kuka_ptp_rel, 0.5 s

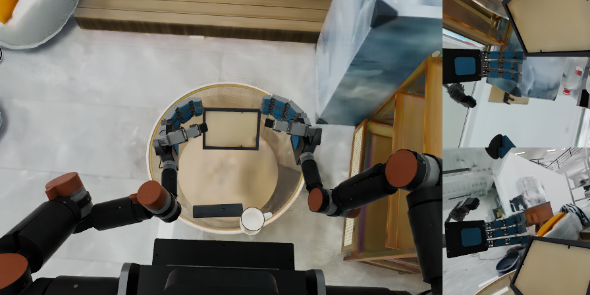R joints -9 90 113 88 -2 -78 72, 539 -124 274, 5 99 13, -63 -7 77, 120, tips -101 -41 148, -145 -176 140, -117 -193 138, -102 -232 126. L joints -133 -96 -19 90 36 -90 12, 525 78 264, 24 -97 9, 71 11 -69, 120, tips -103 44 145, -140 178 140, -109 193 140, -91 228 130. Camera 57 -5 1236, 37 2 -93, 3 -100 -1

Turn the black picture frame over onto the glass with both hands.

R: PTP_REL {A1 0.19, A2 -0.19, A3 -0.03, A4 0.19, A5 -0.10, A6 0.10, A7 0.00}
R: SET_ring({ring_x 0.7, ring_y 1.1, ring_z 0.6})
L: PTP_REL {A1 0.01, A2 0.27, A3 0.01, A4 0.20, A5 -0.09, A6 0.04, A7 -0.03}
L: GRIP(119.7)
L: SET_index({index_x -0.7, index_y 1.1, index_z -0.4})
L: SET_middle({middle_x -0.7, middle_y 1.1, middle_z -0.3})
L: SET_ring({ring_x 1.6, ring_y -2.8, ring_z 1.3})
